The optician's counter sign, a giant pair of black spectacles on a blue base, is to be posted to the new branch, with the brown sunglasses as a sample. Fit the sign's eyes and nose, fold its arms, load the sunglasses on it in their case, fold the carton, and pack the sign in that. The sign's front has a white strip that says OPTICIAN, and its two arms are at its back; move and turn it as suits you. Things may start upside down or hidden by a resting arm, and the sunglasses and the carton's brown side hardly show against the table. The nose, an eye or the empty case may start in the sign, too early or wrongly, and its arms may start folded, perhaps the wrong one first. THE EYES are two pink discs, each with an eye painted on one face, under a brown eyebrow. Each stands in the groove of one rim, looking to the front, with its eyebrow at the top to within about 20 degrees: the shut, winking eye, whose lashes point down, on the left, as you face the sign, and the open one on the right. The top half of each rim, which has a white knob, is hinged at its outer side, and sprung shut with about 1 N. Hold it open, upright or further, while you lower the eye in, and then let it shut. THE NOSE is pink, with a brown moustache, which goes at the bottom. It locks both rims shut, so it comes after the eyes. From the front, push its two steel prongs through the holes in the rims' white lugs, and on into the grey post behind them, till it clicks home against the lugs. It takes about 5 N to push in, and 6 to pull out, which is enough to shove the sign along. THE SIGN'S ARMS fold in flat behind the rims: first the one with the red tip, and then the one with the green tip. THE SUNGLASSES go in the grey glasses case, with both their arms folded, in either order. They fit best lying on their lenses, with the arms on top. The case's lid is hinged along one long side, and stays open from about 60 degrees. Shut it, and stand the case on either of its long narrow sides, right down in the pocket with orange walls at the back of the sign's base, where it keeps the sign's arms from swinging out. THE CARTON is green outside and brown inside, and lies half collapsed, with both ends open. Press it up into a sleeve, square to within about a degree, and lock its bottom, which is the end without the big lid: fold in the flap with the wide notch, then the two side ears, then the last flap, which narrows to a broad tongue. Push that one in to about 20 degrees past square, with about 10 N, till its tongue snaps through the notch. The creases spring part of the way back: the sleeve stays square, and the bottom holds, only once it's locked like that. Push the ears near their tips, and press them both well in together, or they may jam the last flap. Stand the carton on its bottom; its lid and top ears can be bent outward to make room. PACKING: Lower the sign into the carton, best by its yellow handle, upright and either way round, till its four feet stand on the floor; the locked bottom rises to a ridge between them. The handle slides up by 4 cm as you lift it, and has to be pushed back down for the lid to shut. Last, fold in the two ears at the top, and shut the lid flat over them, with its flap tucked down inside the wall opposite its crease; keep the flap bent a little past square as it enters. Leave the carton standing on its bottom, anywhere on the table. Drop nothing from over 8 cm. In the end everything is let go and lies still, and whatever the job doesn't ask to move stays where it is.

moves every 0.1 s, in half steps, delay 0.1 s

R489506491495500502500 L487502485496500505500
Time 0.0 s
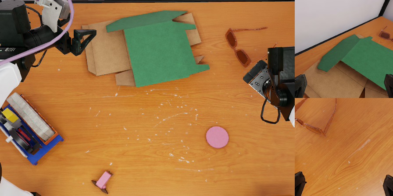C567 R583679334523583551573520435094 L457655369567538564573487432094

R479512482489498504500 L473506468491500509500
R463520466482496507500 L455508447487502518491
R449526458475496511500 L439500429486502522491
R445528452470496513500 L435492419489504526494
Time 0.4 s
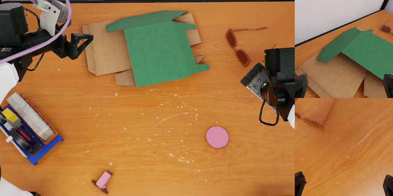C567 R581681331521586547574518435094 L453659366565545561574485434088

R444528449470498513500 L437488411488506527494
R443524451470500513500 L439494410485508528494
R441516454472500514500 L440498412483510528500
R441514454472500514500 L438496413483510529494
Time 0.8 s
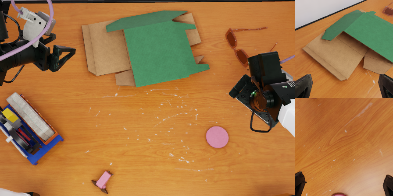C567 R573687323515593533576511435094 L443660355559558557575487435080

R443514455472502514500 L438492413484510530494
R442514453472500514500 L439490410484510530500
R442514453472500514500 L440490408485510528494
R441514454471500516500 L440490408485510528494
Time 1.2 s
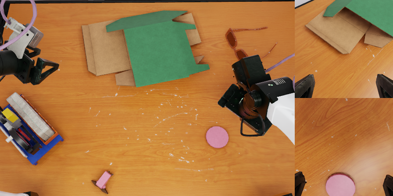C567 R565691316509598519576505436094 L433661344552570549575490435073

R440512454471502516500 L440492408485510528500
R449508462476502514500 L440492408483510529494
R456502470481502509500 L440492408483510529494
R467500476485502509500 L440490408483510529500
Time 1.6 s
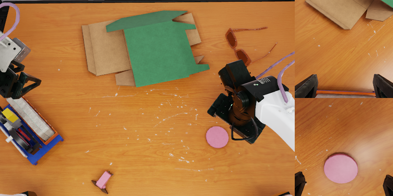C567 R558695309503600505577501436094 L423663333544580541575492434065

R476496485490502507500 L444492410483510528494
R484492493494502504500 L450490416484510526494
R488490497 L458488427488510523500
R492490499 L466488439489510519500
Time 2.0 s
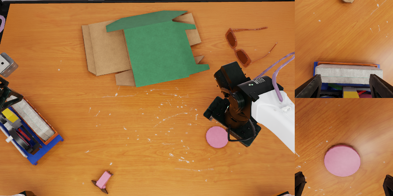C567 R555696307501600501577500436094 L413664322535588532575495434058

R491490500 L473486448493508516500
R492488503 L484484462495508511500
R492488503 L488484468498506510500
R492488503 L489482471499506508500
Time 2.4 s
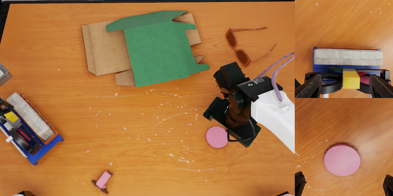C567 R555696306501600501577500436094 L409665316530592527574496433058

R492488503 L488482473499506508500
R492488503 L488482473499504508500
R493490501 L490482474499504508500
R496496498 L490482474499504508500
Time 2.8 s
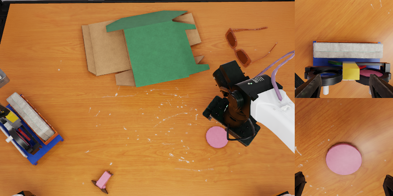C567 R554695307501600501577500436094 L407665313528593525573496432058

L491482476499504508500
L496482481499504506500
L500482485
L501480487
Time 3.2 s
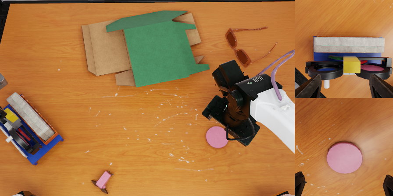C567 R554695307500600501577500436094 L405665312525594523573498431058

L502480490
L502480490
L502480490
L502480490
L502480490
L502480490
L501482492
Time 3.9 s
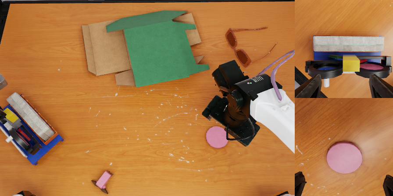C567 R554695307500600501576500436094 L405665311525594523572498431058

L502488495
L502496496
hold
hold
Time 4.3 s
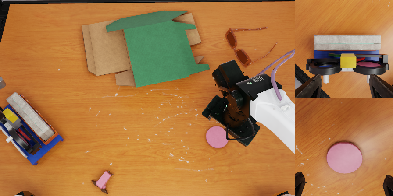C567 R554695307500600501576500436094 L405662310524594524572499431058

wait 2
R495518496
R491536490
R489554486
R491562485
R492556494
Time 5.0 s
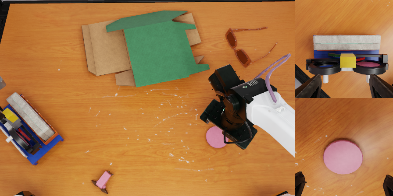C567 R553699304501600499577498436094 L405662310524594524572499430058

R493540501
R496532505505502502500
R498530504
R499530502
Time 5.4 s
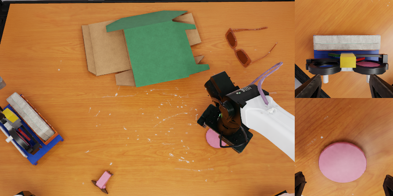C567 R552704304501600499577498436094 L405662310524594524572499430058

R500532500
R500526500
R501526498
R501524498
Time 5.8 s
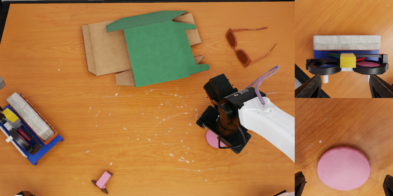C567 R552707304501600499577499436094 L405662310524594524572499430058

R503524497
R502518496
R502514496
R502510496
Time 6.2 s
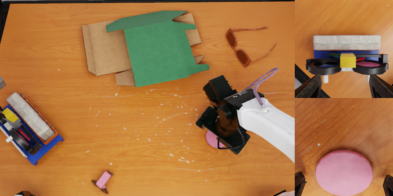C567 R552709304501600500577499436094 L405662310524594524572499430058

R502510495
R502510495
R504510495
R504510495
R502510495
R502510495
R504510495
R504510495
R504510495
R502510495
R502510495
R502510495
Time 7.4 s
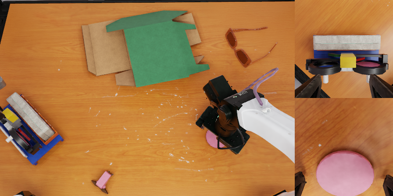C567 R551709305501600500577500436094 L405662310524594523572499430058

R503508497
R503508497
R502508495
R502506495
R504506495
R502506495
R502506495
R504506495
R504506495
R502506495
R502506495
R502506495
R502506495
R504506495500500500495
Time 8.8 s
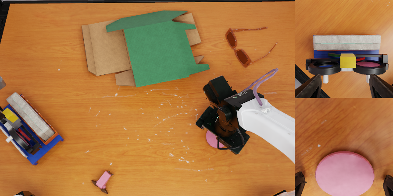C567 R552709305501600500577500436094 L405662310524594523572499430058

R503504497500500500495
R502502501500500500490
R503502499500500500490
R503502499500500500490
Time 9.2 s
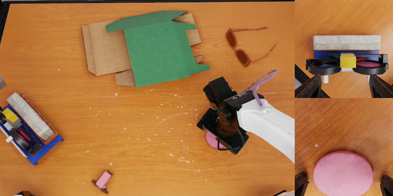C567 R552710304501600500576499436085 L405662310524594523572499430058

R503502499500500500490
R502502501500500500490
R502502501500500500490
R502502501500500500490
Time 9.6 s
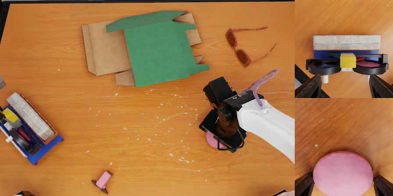C567 R552710304501600500576499436073 L405662310524594523572499430058

R502502501500500500490
R503502499500500500490
R501502498500500500495
R500502500500500500495
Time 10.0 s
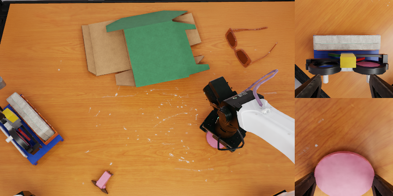C567 R552710304501600500576499436067 L405662310524594523572499430058

R502502501500500500495
R502502501500500500505
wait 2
R500488500 L505524502
R503474499 L510546502
R502446501502498501500 L515572506
R502420505504496500500 L518582514
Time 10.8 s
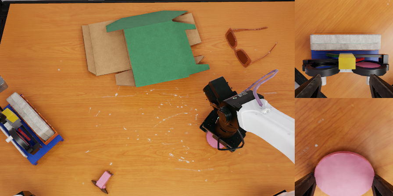C567 R552710304501600499576499436068 L406666309525594521572496431058

R500410520511484500500 L514564522509500504500
R501412531519474502500 L510546526513500506500
R509430535521462498500 L502522525513498506500
R512440536524454495500 L501506518511498505500
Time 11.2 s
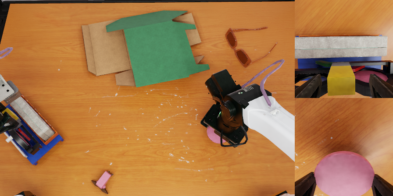C567 R551701306499600504580503440068 L408677310527594519571494430058

R515442546528450495500 L501500512509498504500
R513440554533448495500 L504498506507498503500
R510436561537446496500 L505500504505498502500
R508434567538444497500 L505500502
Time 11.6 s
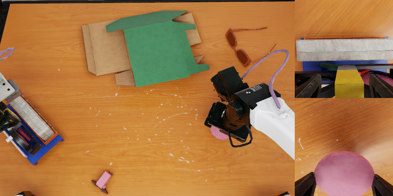C567 R553697308499600509591505459068 L408678312525594522571497430058

R506432570540444498500 L506500501
R505432572542444499500 L506500501
R503430571542444499500 L507500499
R499430572542444499500 L507500499
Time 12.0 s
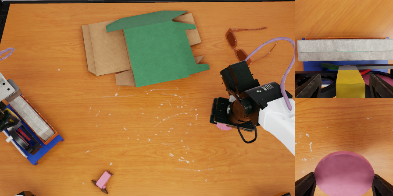C567 R555693314496598520598508482068 L408678312525594522571497430058

R497428571544442500500 L506500501
R494426572543442502500 L506500501
R495422570545442502500 L506500501
R494420572545442502500 L506500501
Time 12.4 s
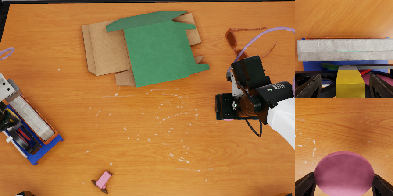C567 R557689320490595529599508506068 L408678312525594522571497430058

R493418571545442502500 L506500501
R492420568545444502500 L506498501
R489426559539454502500 L504498502
R488432552536458503500
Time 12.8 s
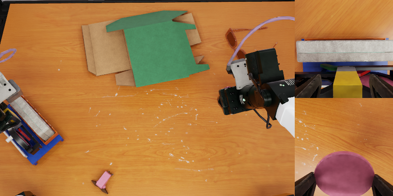C567 R558685326482591537595507529068 L408678312525594523572499430058

R488436547534464502500
R491438546531468503500
R493440545530470502500
R492442542527476503500
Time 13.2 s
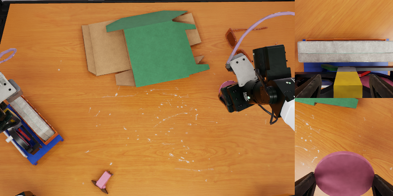C567 R557682329476588540590505544068 L408678312524594524572499430058

R492446542527476503500
R492450542525476502500
R493452541525478502500
R493454536523484503500
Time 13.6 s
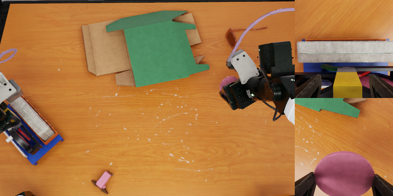C567 R557680331472586542586503552068 L408678312524594524572499430058

R493456532521488503500
R492458529518492504500
R494458528518494504500
R493458530518494504500
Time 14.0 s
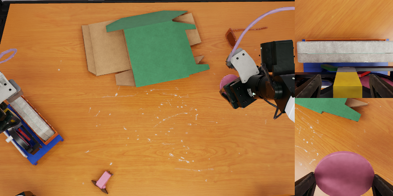C567 R557679332470586542584502555068 L408678312524594524572499430058

R494458528518494504500
R494458528516496503500
R494460528516496503500
R494460528516496503500
